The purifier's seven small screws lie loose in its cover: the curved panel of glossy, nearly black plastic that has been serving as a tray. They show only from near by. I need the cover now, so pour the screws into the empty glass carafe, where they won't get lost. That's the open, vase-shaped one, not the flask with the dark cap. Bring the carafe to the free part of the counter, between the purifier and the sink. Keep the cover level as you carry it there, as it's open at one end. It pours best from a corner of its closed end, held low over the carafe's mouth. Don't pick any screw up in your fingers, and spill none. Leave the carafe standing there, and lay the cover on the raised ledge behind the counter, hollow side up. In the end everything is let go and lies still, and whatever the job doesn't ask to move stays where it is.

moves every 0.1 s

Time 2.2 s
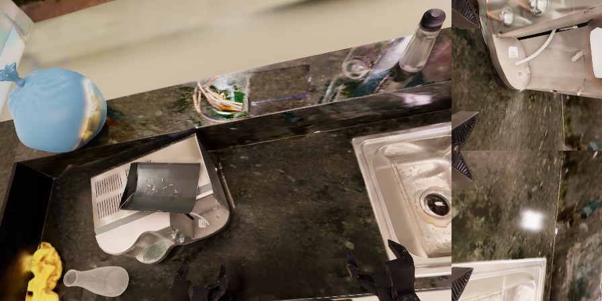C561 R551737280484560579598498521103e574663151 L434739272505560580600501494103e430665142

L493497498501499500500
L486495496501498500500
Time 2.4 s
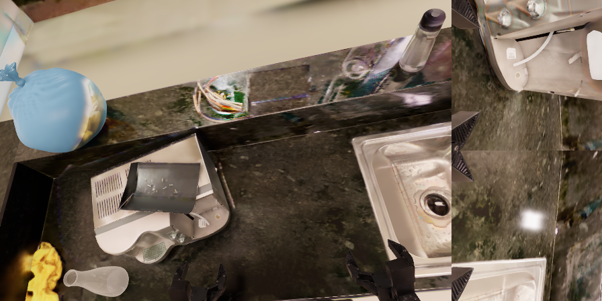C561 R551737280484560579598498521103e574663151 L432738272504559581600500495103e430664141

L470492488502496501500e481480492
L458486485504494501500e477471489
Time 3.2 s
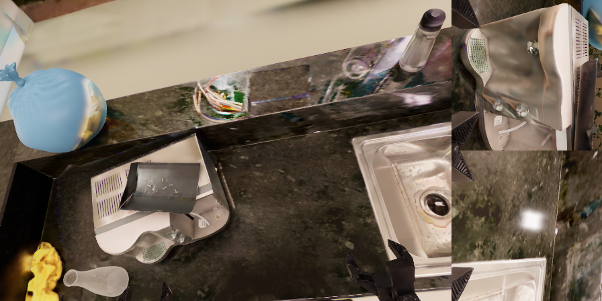C561 R551737280484560579598498521103e574663151 L394723258487547587599501515103e422645134

L440481477504491501500e492480497
L438481477504491502500e488481499
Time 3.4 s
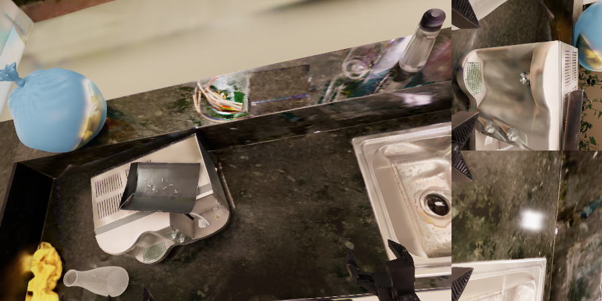C561 R551737280484560579598498521103e574663151 L379718253479542588597500523103e421641133

L441483478503493502500
L441482478504492502500
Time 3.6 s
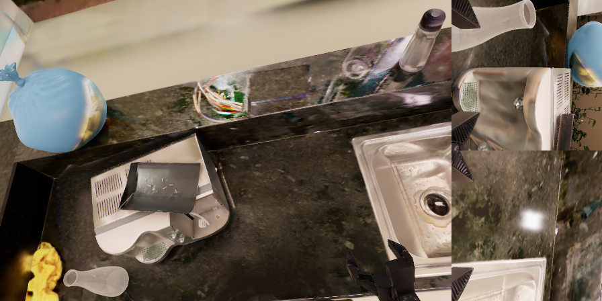C561 R551737280484560579598498521103e574663151 L367714248474540588596500528103e420639133

L445482480504492502500
L450483482504492501500e489491502
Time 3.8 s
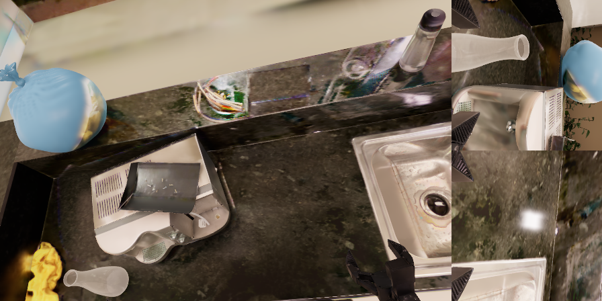C561 R551737280484560579598498521103e574663151 L356710244469536588594500534103e419638133

L465487488503495501500e486491503
L479495492500498501500
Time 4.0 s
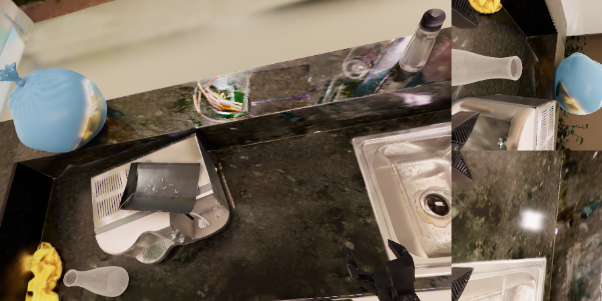C561 R551737280484560579598498521103e574663151 L351708242466535587593500536103e417636133

L490498496
L497499498
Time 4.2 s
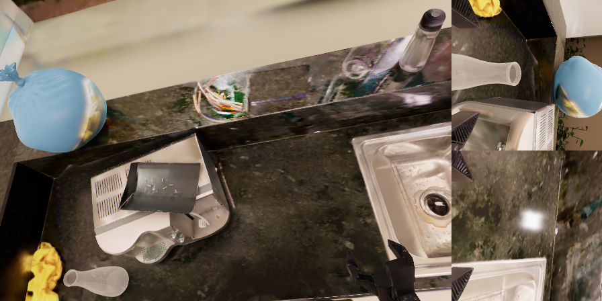C561 R551737280484560579598498521103e574663151 L349707241465534587593500537103e417636133

hold
hold
L498502505
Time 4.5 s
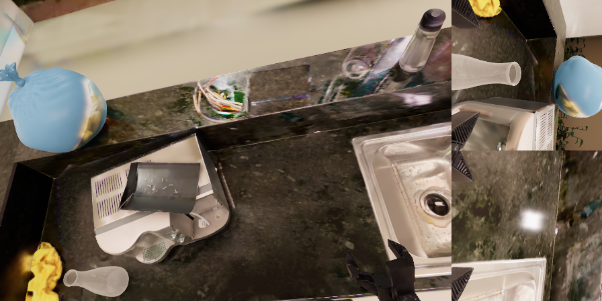C561 R551737280484560579598498521103e574663151 L349707241465535587593500537103e416636133

L496503511
L493506527
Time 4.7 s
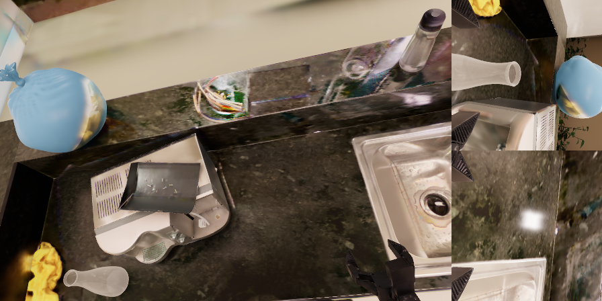C561 R551737280484560579598498521103e574663151 L347709244465535587593500538103e414638134

L490508538
L491508541502501500481
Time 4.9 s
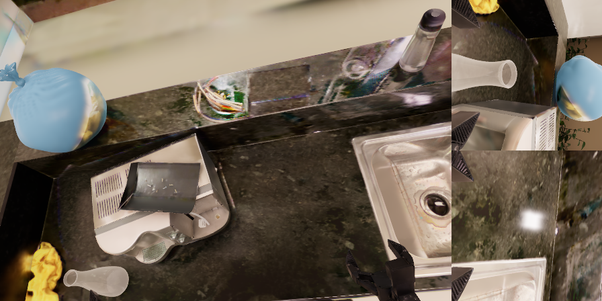C561 R551737280484560579598498521103e574663151 L345710249465535587593500538103e411641137

L491508536502501500481
L493507526501500500470
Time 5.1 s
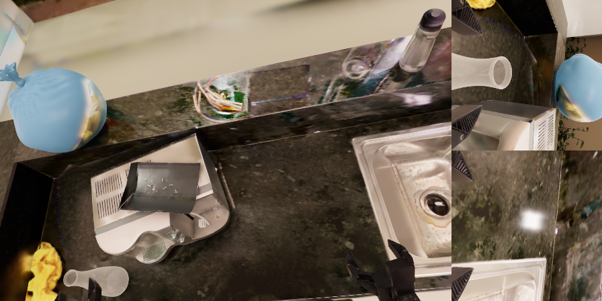C561 R551737280484560579598498521103e574663151 L343712256465534587593500537090e406645140

L495505519501500500480
L497503510500500500460
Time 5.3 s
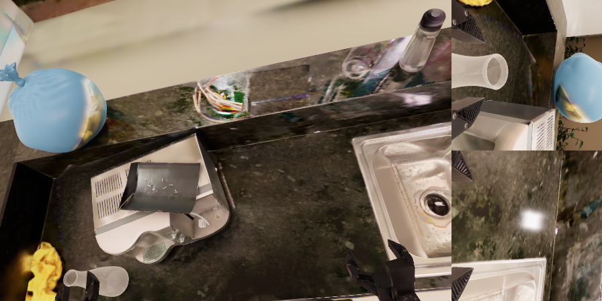C561 R551737280484560579598498521103e574663151 L342713260465534587593500537069e404648142

L499501504500500500460
L500500501500500500460
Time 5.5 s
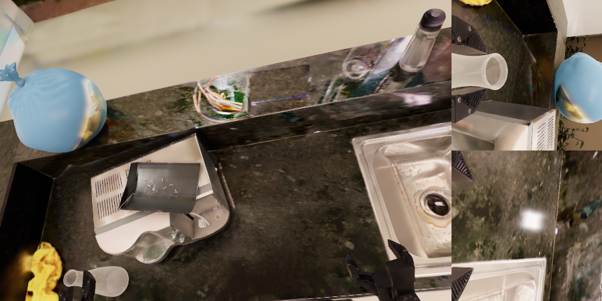C561 R551737280484560579598498521103e574663151 L342713261465534587593500537045e404648143

L500499501500500500460
L500500500500500500460
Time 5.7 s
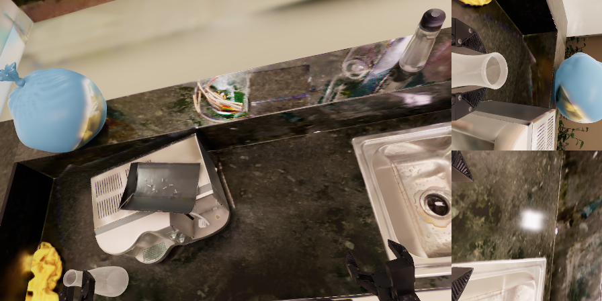C561 R551737280484560579598498521103e574663151 L342713261465534587593500537043e404648143

L500500500500500500460
L500500500500500500460
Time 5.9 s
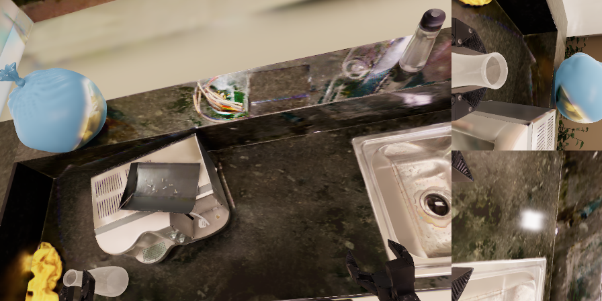C561 R551737280484560579598498521103e574663151 L342713261465534587593500537043e403648143

L500493500
L500487500
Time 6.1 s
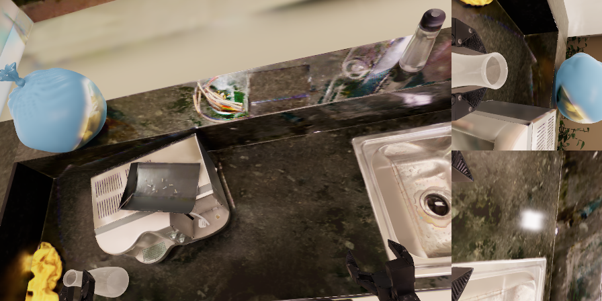C561 R551737280484560579598498521103e574663151 L342713260465535587593500537043e403647142

L499482501
L499480501
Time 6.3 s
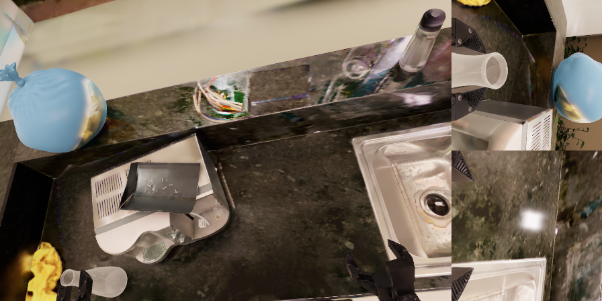C561 R551737280484560579598498521103e574663151 L342710261465535587593500537043e403645142

L500487501
L500493500
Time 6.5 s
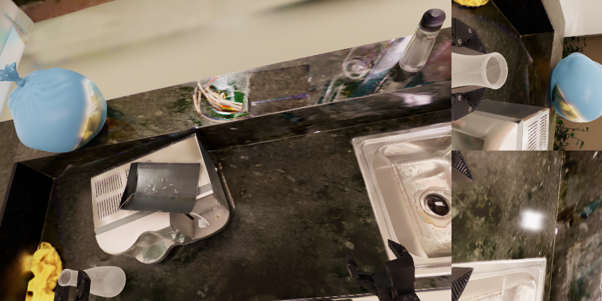C561 R551737280484560579598498521103e574663151 L342708261465535587593500537043e403644141

L499496500
L499496501
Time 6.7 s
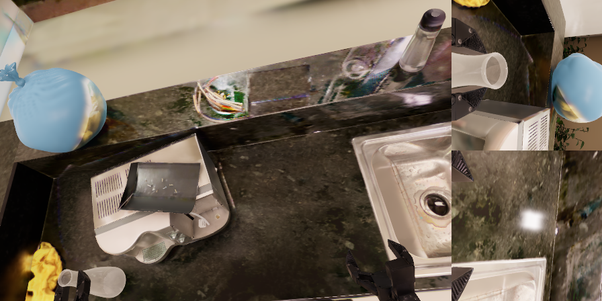C561 R551737280484560579598498521103e574663151 L342708260465535587593500537043e403644141

L500496502
L500496501
L500496501
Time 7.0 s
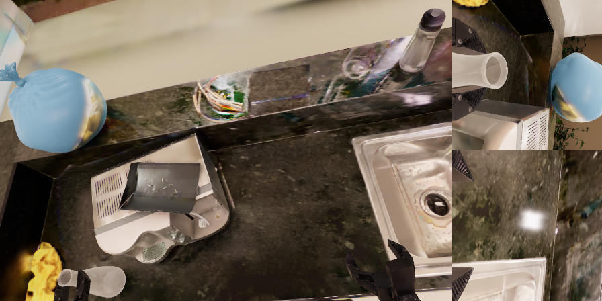C561 R551737280484560579598498521103e574663151 L342708261465535587593500537043e404644141

L499498501
hold
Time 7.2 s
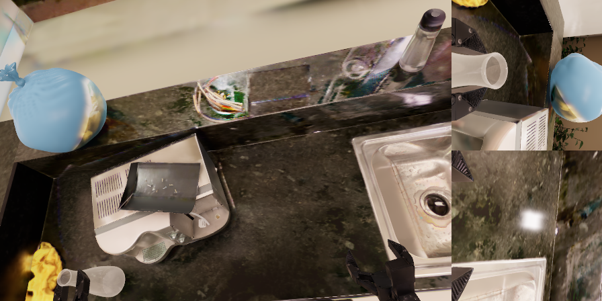C561 R551737280484560579598498521103e574663151 L342707261465534587593500537043e404643141

hold
L507499499500501500490
L514499497500502500490
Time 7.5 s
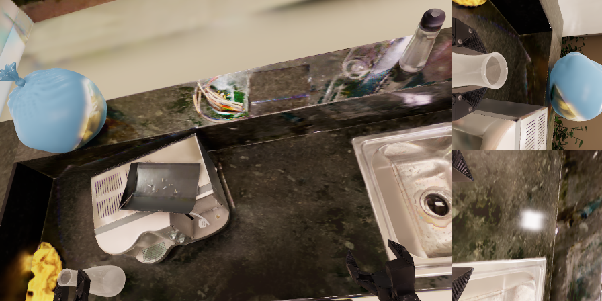C561 R551737280484560579598498521103e574663151 L343707261466534588593500536043e404643140

L532500492500504500490
L546501488500505500490
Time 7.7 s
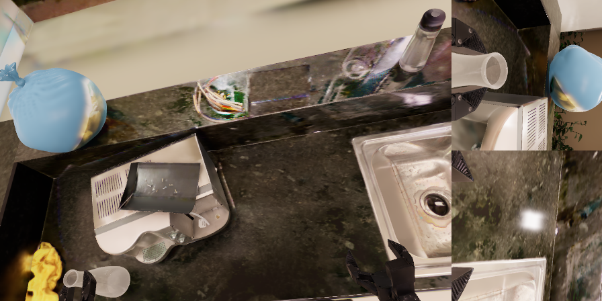C561 R551737280484560579598498521103e574663151 L351706260469533589594501533043e407641138

L556501484500506499490
L561500482499507499490
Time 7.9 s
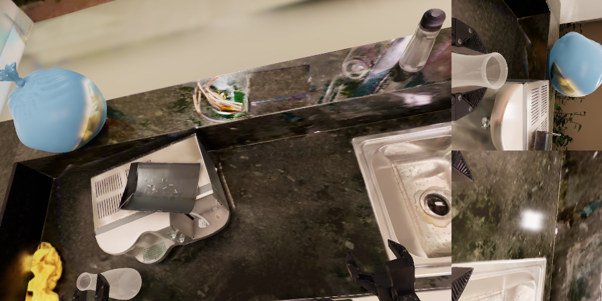C561 R551737280484560579598498521103e574663151 L363706257473533590596501528043e412639135

L563500482499507499490
L563500483499507498490
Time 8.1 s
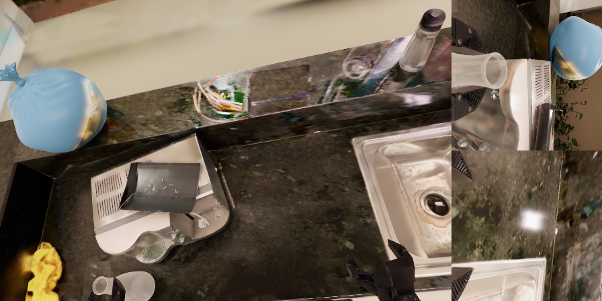C561 R551737280484560579598498521103e574663151 L373705255477533592597502524043e416636133

L563500486499507498490
L564500490499507499490
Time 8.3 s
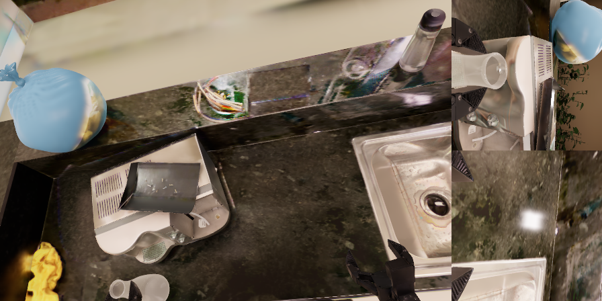C561 R551737280484560579598498521103e574663151 L389705253484534593599501517043e421632131

L564499497500507499490e499484499
L564499503500507498490e490488502
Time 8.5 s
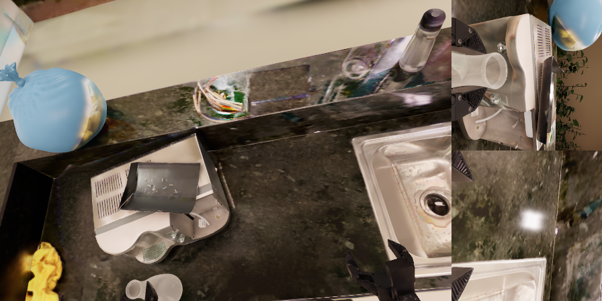C561 R551737280484560579598498521103e574663151 L398704253486533593599502514043e422630131

L567501511499509498490
L564500516499508498490
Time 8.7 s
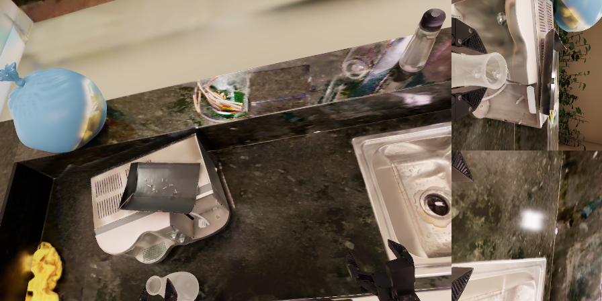C561 R551737280484560579598498521103e574663151 L415705256494535593600502506043e421630131

L562497524501507498490
L560495530501507498490e487530509
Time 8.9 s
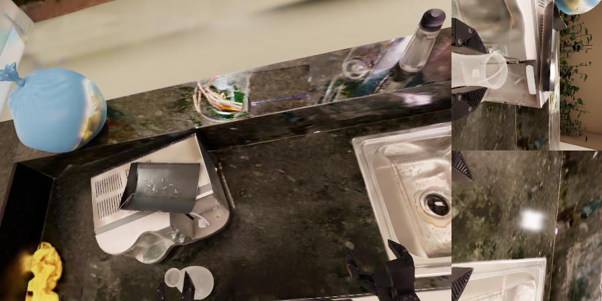C561 R551737280484560579598498521103e574663151 L426706261498536593600501501043e420635132

L558494536502507498490e485541514
L558493539502508499490
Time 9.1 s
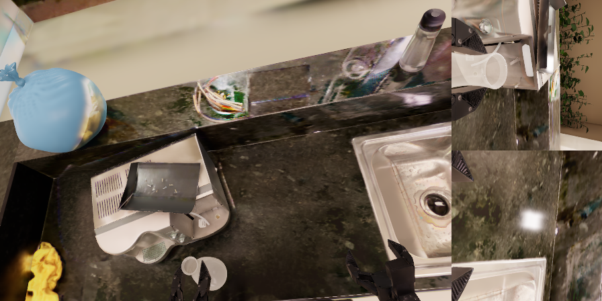C561 R551737280484560579598498521103e574663151 L437706268503537593600501496043e417643135

L555493543502507499490
L553490547503507498490
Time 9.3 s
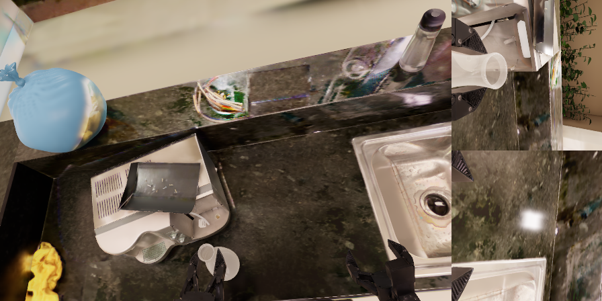C561 R551737280484560579598498521103e574663151 L448707276508538592600501491043e417655140

L552489549504507498490
L551489549504507499490
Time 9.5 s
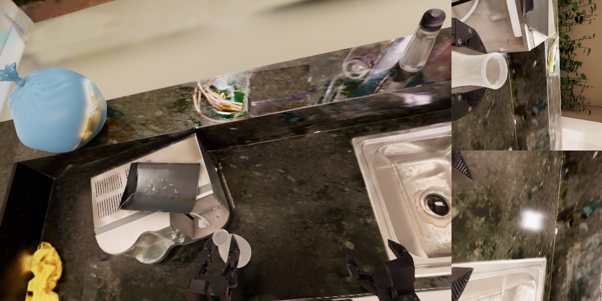C561 R551737280484560579598498521103e574663151 L458707285512537592599501486043e418668147

L550489549504506499490
L550490550503506499490
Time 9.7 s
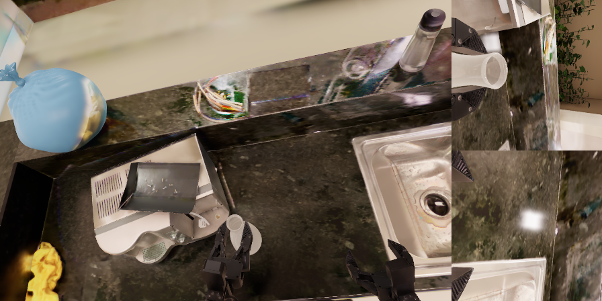C561 R551737280484560579598498521103e574663151 L467708294516537591598501482043e422679157

L551489549503506498490
L552488549503506498490
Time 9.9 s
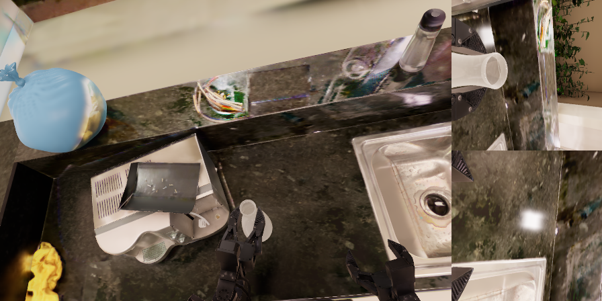C561 R551737280484560579598498521103e574663151 L476707304520536591598500478043e426689169

L552490548503506499490e521533568
L552490548503507499490e518525569
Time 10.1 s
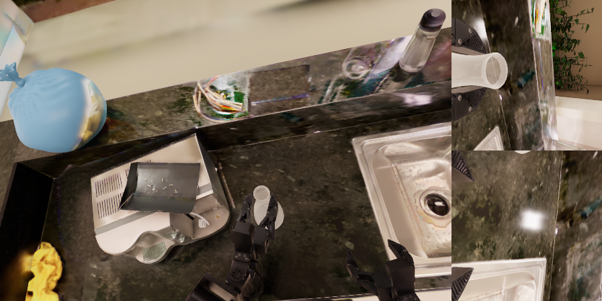C561 R551737280484560579598498521103e574663151 L486707313524536590597500474043e430695182

L551491548502507500490
L551491547502507500490
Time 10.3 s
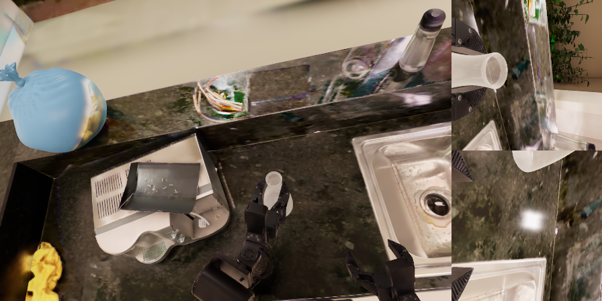C561 R551737280484560579598498521103e574663151 L495707323528536589595500469043e434698194

L549495543502506499490e516505560
L544501540502505499490e510500556
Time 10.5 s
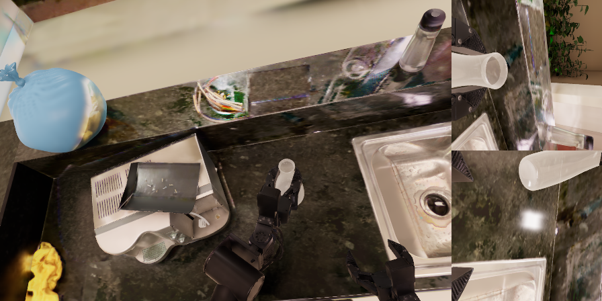C561 R551737280484560579598498521103e574663151 L505708331532535588594499466043e437699205

L527509526502504501490
L514514513
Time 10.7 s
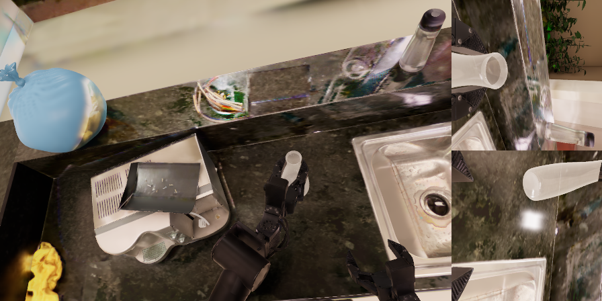C561 R551737280484560579598498521103e574663151 L508709336534534588593500464043e438699211

L507516503
L505512500e487498511
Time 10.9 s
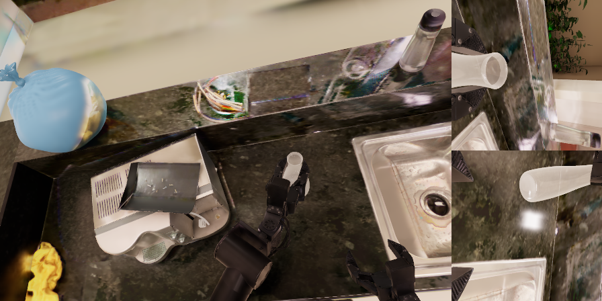C561 R551737280484560579598498521103e574663151 L509713337534535588593500464043e438699211

L503504499e487498511
hold
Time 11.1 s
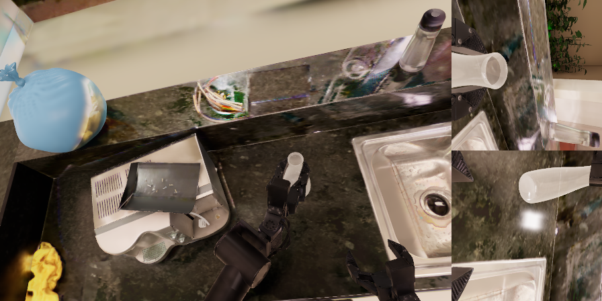C561 R551737280484560579598498521103e574663151 L509714337534534588593500464043e435698214

hold
L502501499
L502501499
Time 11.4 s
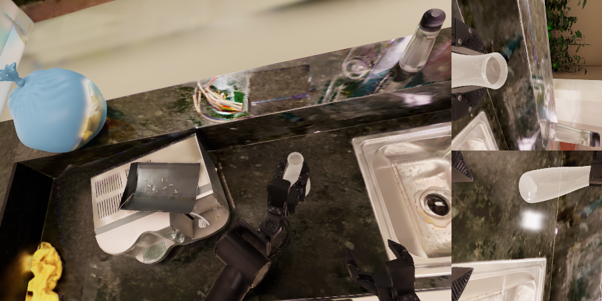C561 R551737280484560579598498521103e574663151 L509714337534534588593500464043e434698214

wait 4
L500502500
L500503500
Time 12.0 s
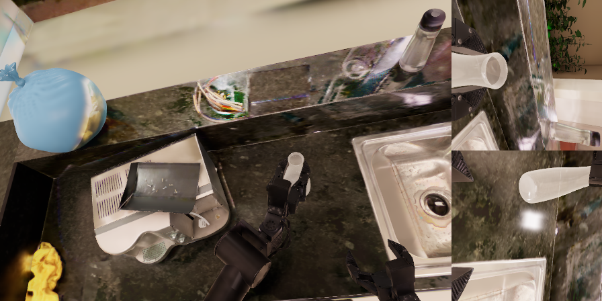C561 R551737280484560579598498521103e574663151 L510714337534534588593500463043e434698214

L500503500500500500517
L500502499499500500517e495499505
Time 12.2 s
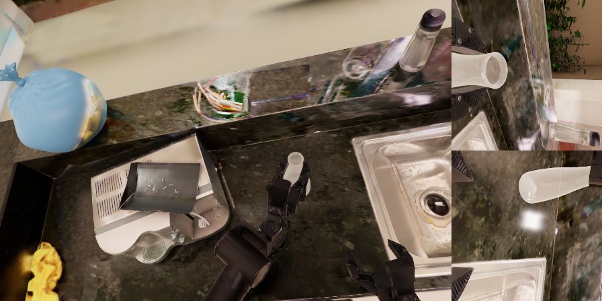C561 R551737280484560579598498521103e574663151 L510714337534534588593500464048e434698214

L500502499499500500515e495499505
L499500501501500501507
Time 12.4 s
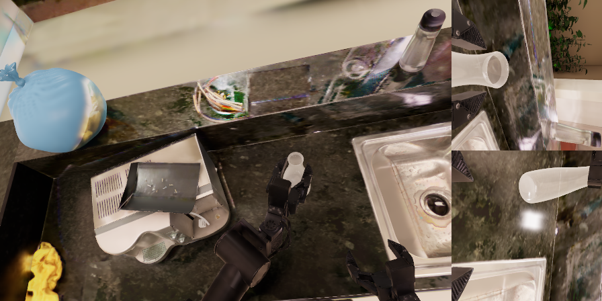C561 R551737280484560579598498521103e574663151 L510714337534534588593500464058e433698215

hold
L501503499
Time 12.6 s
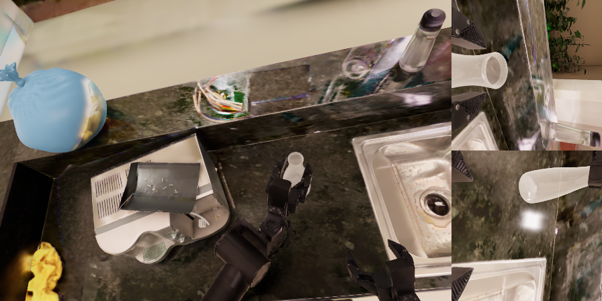C561 R551737280484560579598498521103e574663151 L510714337534534588593501464059e433698215

L501502499
hold
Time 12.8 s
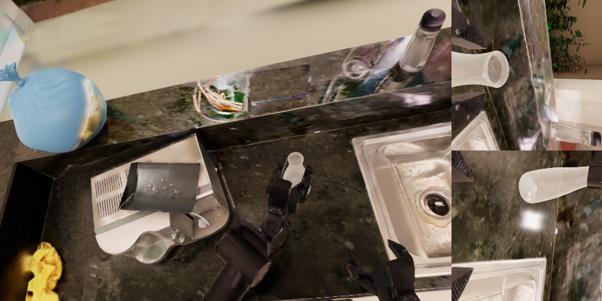C561 R551737280484560579598498521103e574663151 L510714337534534588593501464059e433698215

L497498495500500500512
L495496491500500500512
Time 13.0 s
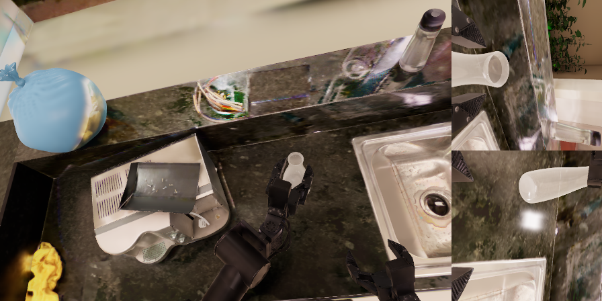C561 R551737280484560579598498521103e574663151 L509714335534534588593501463065e432698214

L491492479500500500515
L486489470500500500509e475498484
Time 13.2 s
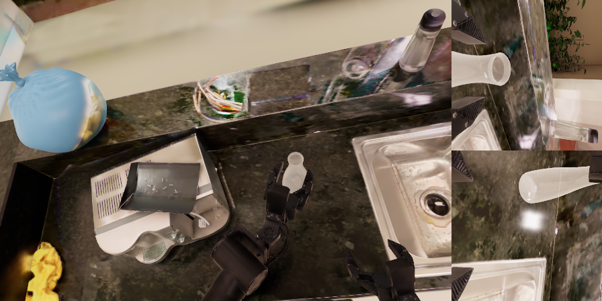C561 R551737280484560579598498521103e574663151 L508712332534534588593501463072e431698212

L484489466499500500511e472497481
L485489466500500501508
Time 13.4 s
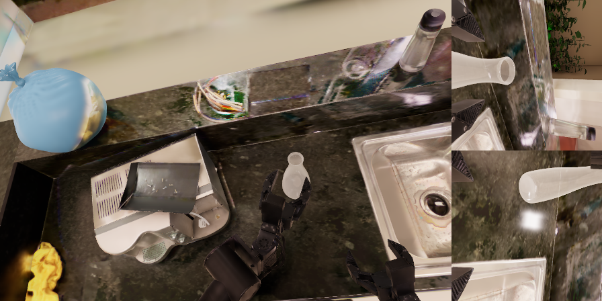C561 R551737280484560579598498521103e574663151 L505709324534534588593500464079e424697207

L490491474500500500507
L494497483
